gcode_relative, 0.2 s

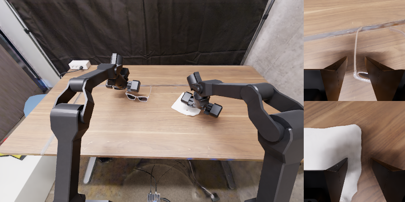R 462 -223 25, 37 -31 -88, -60 -80 3, 45. L 588 186 57, 52 -12 -84, -22 -98 1, 34. Camera 28 23 540, 69 2 -73, 2 -100 -1

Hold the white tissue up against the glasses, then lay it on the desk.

T1 G91 G1 X1.9 Y-1.3 Z-6.2 A0.0 B0.2 C-0.2 S44.7
T2 G91 G1 X4.8 Y-1.2 Z-11.5 A0.0 B0.0 C0.0 S35.0
